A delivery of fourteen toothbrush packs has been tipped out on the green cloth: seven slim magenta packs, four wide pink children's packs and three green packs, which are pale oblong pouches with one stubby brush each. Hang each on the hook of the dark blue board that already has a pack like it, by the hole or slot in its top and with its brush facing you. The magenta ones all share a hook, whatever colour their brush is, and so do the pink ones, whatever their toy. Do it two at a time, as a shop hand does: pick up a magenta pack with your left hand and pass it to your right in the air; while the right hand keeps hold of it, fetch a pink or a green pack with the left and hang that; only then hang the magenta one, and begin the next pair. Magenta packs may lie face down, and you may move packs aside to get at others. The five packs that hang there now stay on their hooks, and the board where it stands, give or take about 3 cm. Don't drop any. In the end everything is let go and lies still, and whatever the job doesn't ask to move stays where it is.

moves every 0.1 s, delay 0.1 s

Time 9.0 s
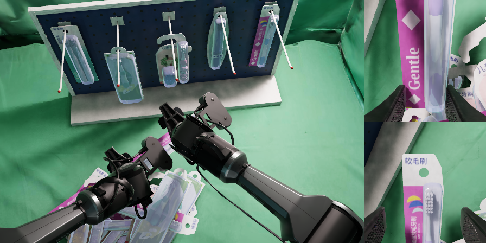C561 R495692350490587548557545431073 L465702331486586549557547433040

R495516508
R496510504499500501460
R497505501499500501460
R498501499499500501471
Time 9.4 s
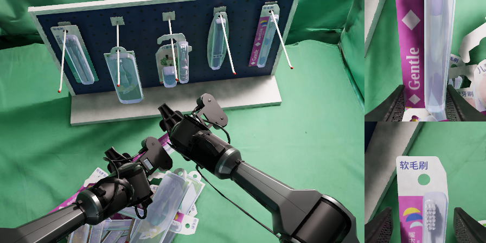C561 R495696352489587547558544431040 L465702331486586549557547433040

R498500499499500501489
R498500499499500501490
R498500499499500501490
hold
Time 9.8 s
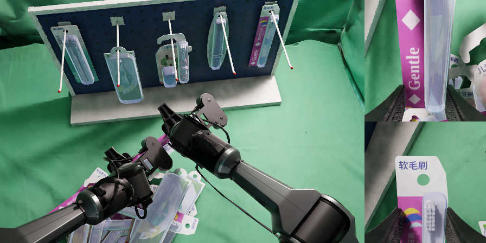C561 R494696352489587547558544432040 L465702331486586549558547433040

hold
hold
hold
hold
